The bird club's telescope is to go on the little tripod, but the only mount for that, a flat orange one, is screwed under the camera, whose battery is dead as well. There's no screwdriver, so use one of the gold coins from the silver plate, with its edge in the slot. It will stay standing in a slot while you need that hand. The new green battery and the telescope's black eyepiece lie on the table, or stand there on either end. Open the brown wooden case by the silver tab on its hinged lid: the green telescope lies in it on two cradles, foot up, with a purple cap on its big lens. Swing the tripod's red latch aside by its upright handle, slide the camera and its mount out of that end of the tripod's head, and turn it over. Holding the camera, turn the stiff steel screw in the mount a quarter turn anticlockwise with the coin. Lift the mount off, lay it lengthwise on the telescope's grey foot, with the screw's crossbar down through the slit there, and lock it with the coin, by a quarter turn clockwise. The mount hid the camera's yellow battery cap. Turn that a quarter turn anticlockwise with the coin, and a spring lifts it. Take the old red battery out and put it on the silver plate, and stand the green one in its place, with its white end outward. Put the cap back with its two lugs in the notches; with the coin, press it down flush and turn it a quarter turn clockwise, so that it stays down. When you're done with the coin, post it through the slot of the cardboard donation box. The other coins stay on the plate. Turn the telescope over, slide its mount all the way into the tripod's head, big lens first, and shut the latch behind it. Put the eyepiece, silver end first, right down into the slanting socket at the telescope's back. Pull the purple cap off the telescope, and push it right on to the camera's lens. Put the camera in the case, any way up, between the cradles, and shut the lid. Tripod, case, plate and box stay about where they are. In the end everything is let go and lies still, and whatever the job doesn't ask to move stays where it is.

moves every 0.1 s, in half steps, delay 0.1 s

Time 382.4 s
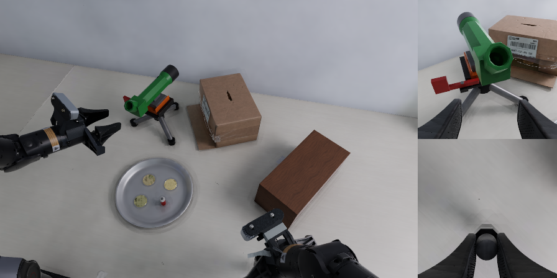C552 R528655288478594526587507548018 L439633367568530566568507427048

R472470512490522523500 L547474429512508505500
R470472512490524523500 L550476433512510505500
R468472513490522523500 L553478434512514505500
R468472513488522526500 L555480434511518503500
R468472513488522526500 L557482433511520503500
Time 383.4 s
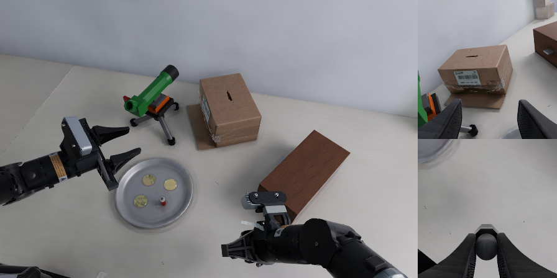C552 R516645293456587523590540519018 L460620341580521556550527418048

R466462519489518528500 L553482426515526500500
R464458522489516530500 L550480424516528498500
R464454522489516530500 L547480421516530498500
R466454521491514529500 L544482426514528498500
R465448524490516532500 L541482423516528498500
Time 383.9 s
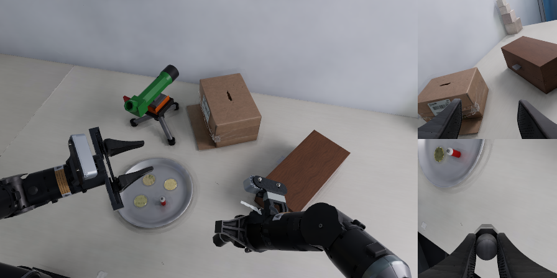C552 R509638297444579524582557504018 L470615327589515543535538414048

R462442529491516536500 L540482419516530498500
R469450525491514529500 L532488433512524497500
R468442527492514533500 L523490446510520497500
R467432532491516537500 L517494454506516498500
R464420536491516544500 L512496468503510497500
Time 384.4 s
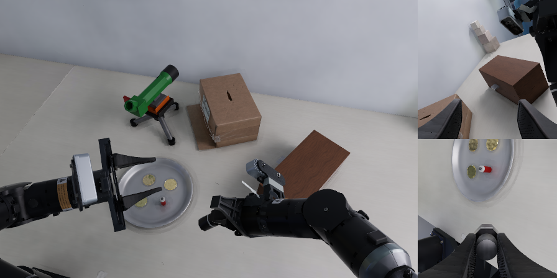C552 R503629303432568527569572492018 L476612315595511530521547415048

R468420535492514541500 L506502478499508498500
R474434528495510535500 L503506487
R481442524495508528500 L502504491
R485448521497506526500 L502506491
R486452518497504521500 L502506491
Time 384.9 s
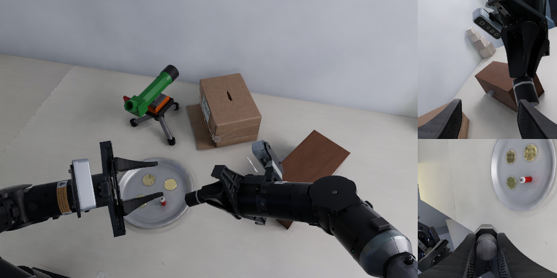C552 R499618309422553532550585482018 L477611313596509527519549415048

R487458514497504519500 L502506491
R490462511498502517500 L502506491
R492468508500502515500 L502506491
R494468508499500513500 L502506491
R494468508501500512500 L502506493
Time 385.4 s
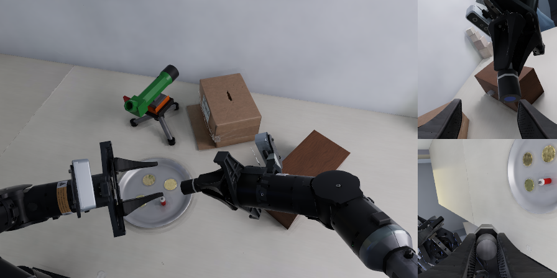C552 R497613312418546535541589478018 L477611312596510527519549415048

R492466508501500512500 L501504496
R493468506501500512500 L501504498
R495474503501498510500
R494478502500498508500 L500504500
R496482501502498506500 L500504500
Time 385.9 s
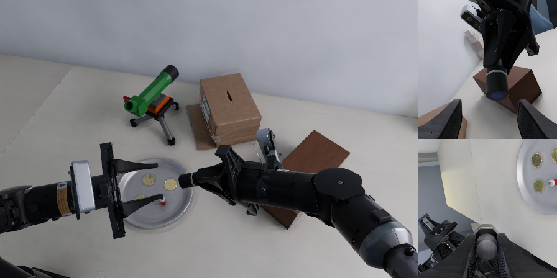C552 R497610314417543536537590477018 L477611312596509526519548414048

R496482501
R496482501 L500504500
R496484499 L500504500
R496482499 L500504500
R496482499 L500504500
R496484499
R496484499
R496484499
R496484499
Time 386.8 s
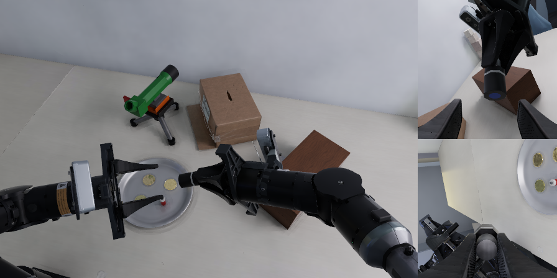C552 R497610314417542536536590477018 L477611312596509525518548414048

R496484499
R498484499
R498488499
R500492500
R500494500
R500496500
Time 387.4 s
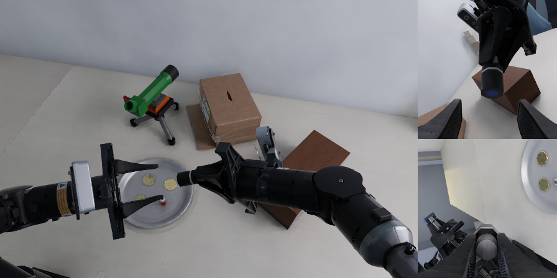C552 R496609314416541535535591478018 L477611311596509525518548414048

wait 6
L506502500500500500494
L513502503502500499494
L527504507502502499500
L539504514
L543502520504500501500
L540500525506498500500
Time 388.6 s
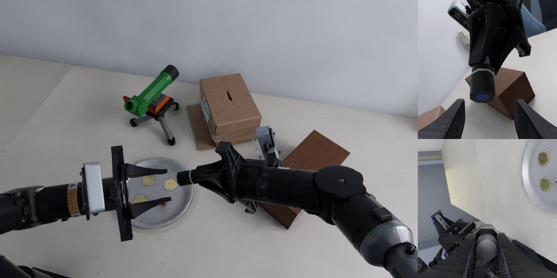C552 R496608314416541535535591478018 L482613311597510522515546413043

L533496522506498500500
L521494517506498500500
L518494514
L518496514
L520496513
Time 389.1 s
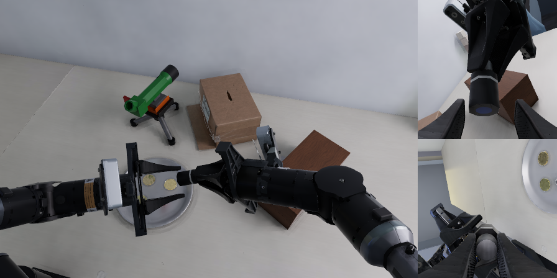C552 R496608314416541535535591478018 L487614313597510521514547413043

L520494513
L514494513
L512494513
L514494513
L511494511
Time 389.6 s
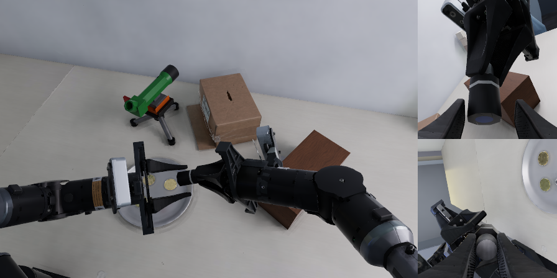C552 R496608314416541535535591478018 L490614314597510521514547413043

L507494511
L505494509
L504494507
L502494508
L502494508
L502494508
L502494508
L502494508
L502494508
L502494508
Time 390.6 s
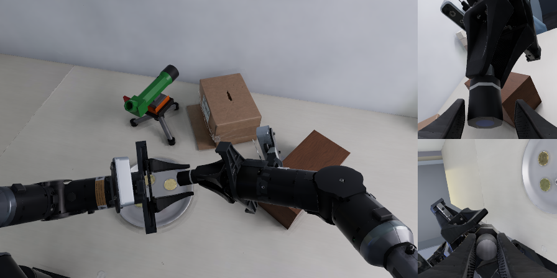C552 R496608314416541535535591478018 L491614315597510522515548413043

L501494504
L501496502
hold
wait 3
L500498500499500498492
L500498500499500498492
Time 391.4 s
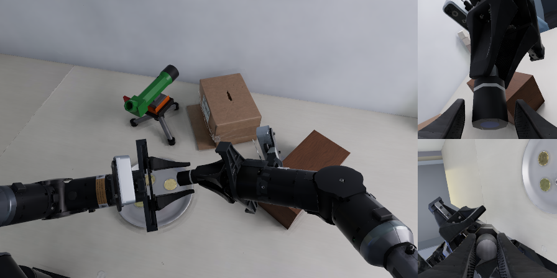C552 R496608314416541535535591478018 L491614315597510523515548414041

L502498499500500500485
L501498498500500500485
L500498500500500500485
L499500498500502500485
L499500498500502500492
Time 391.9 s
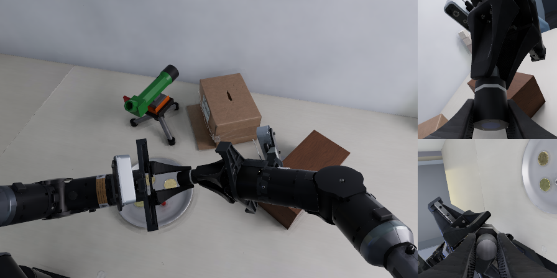C552 R496608314416541535535591478018 L491614315597510523516548414025

L499498498500500500492
L499498498500502500492
hold
hold
hold
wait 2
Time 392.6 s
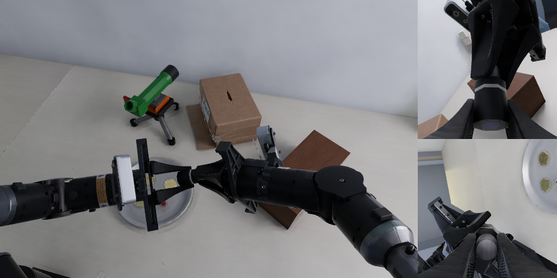C552 R496608314416540535534591478018 L491614315597510523515548414025

hold
hold
hold
hold
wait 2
R500500500500498500519
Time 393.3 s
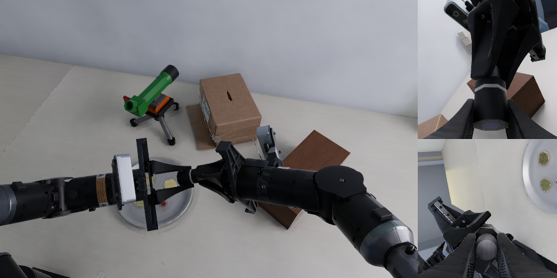C552 R496608314416540535534591478018 L491614315597510523515548414025

R500500500500498500519
R500500500500500500511
R502504499
R502504501
R502504501
R502506501
R502506501
R512502497
R519498493
R538490486
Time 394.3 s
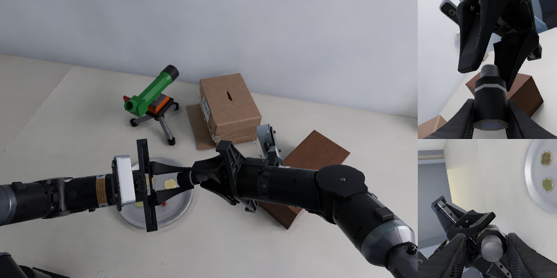C552 R497606314415539536534592480035 L491614315597510522514549414025

R550488478
R557496481500508492500 L499500511505496503490
R558504484503514489500 L497500519508492506490
R554516494508524483500 L496498538516486514490
R553526504513530480500 L494496555524480520490
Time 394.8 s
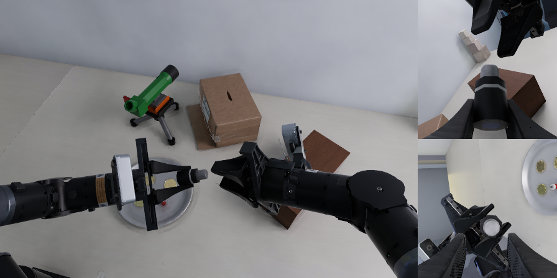C552 R506603311418540540536592483035 L491613316597511524515550415025

R556528514517536477500 L489490569530476527490
R559526517519538476500 L485486576532472529490
R549522514515530479500 L478482578533470531490
R538520511512522484500 L471480578531470531490
R524516506506512490500 L466476575530470533490
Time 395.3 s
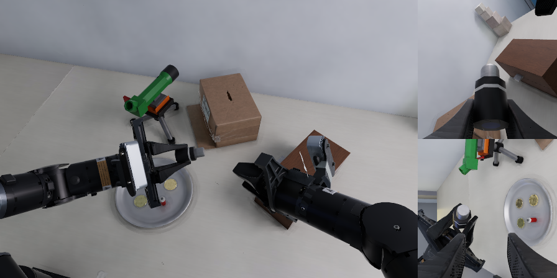C552 R515605312434543561544588485035 L489611328589520542518568429025

R513514503502506493500 L460474575528470534490
R507512502 L453472573524468537490
R504512501 L448472570522468537490
R504512501 L441472565519468539490
R504512501 L437470560517468539490
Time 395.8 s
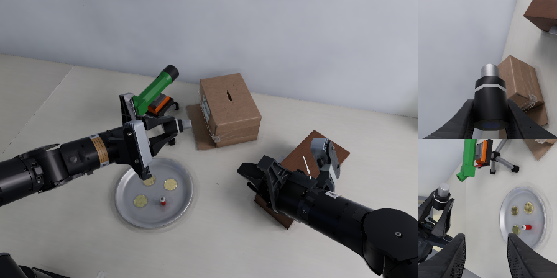C552 R517606313437543564546588487035 L481606341573530562513582445025

R504512501 L430470556513466542490
R504512501 L425472551511466543490
R504512501 L421476544506468544490
R504512501 L421480536502470545490
R504512501 L421490529495472543490
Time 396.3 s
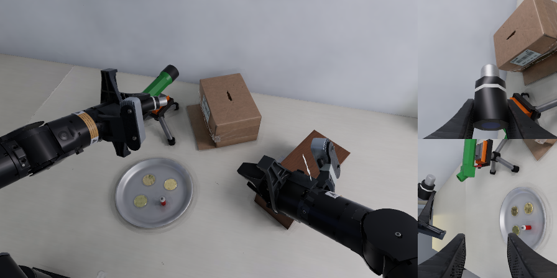C552 R517606313437543564546588487035 L468600351548541578502588453025

R504510501 L418494526491470542490
R502506499 L420504526486470541490
L422514527484468541490
L430536531480468541490
L433548535477468539490
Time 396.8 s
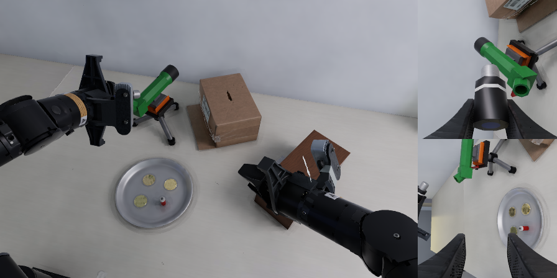C552 R517607313438544564547587486035 L454600355520556581490583445025

L444554538480470534490
L454552537483474529490
L465544532488480524490
L472536528493484519490
L478526525495486514490
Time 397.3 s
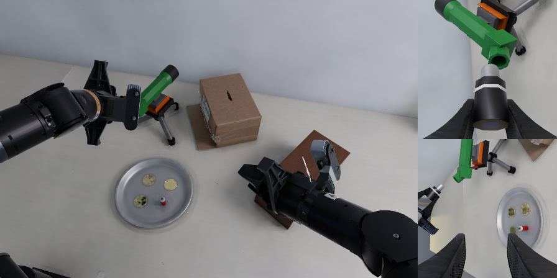C552 R517607313438544564547587486035 L447611361497567574485573433025

L481520522497488511490
L484516519497490511490
L484514517497492511490
L485510514498494509490
L485508512498494509490
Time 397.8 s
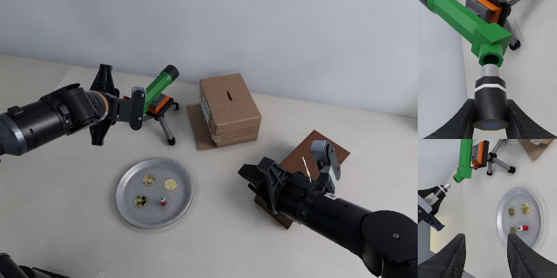C552 R517607313438544564547587485035 L445616364491570571485570430025

L485510514498492509490
L485510514499492511490
L487506512500494508490
L486500510500496508490
L488498507502496508490
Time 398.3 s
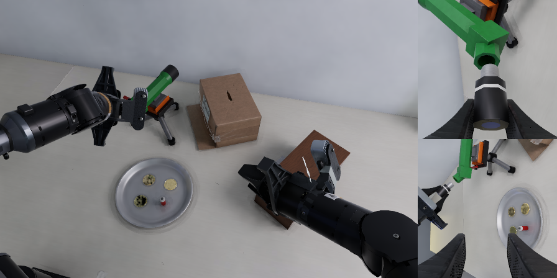C552 R517607313438544564547587485035 L445618365488570570486569429025

L488498507502496508490
L489498507500496506490
L489500507500498506490
L491500505500498508490
L491500505500498506490
L491500505500498506490
L491500505500498506490
L491500505500498506490
L491500505500498506490
L491500505500498506490
L491500505500498506490
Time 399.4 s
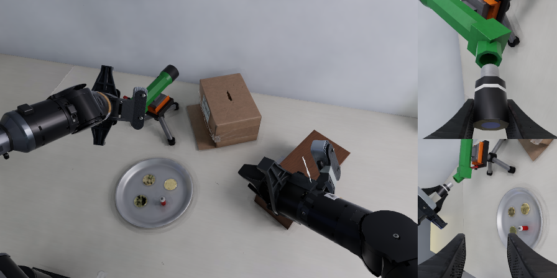C552 R517607313438544564547587485035 L444618365487570570486569429025

L493498504500498506490
L495496503
L499498502
hold
hold
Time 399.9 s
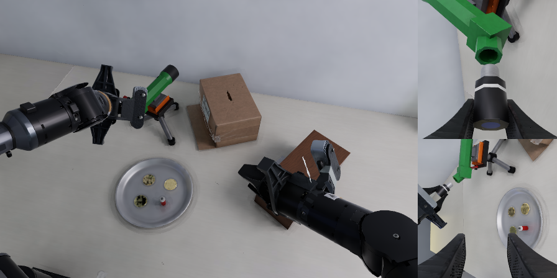C552 R517607313438544564547587485035 L443618366485570570485568428025

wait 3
L501502502
L502506508
L505508509
L507510512
L508510514
L507506512
L507504511
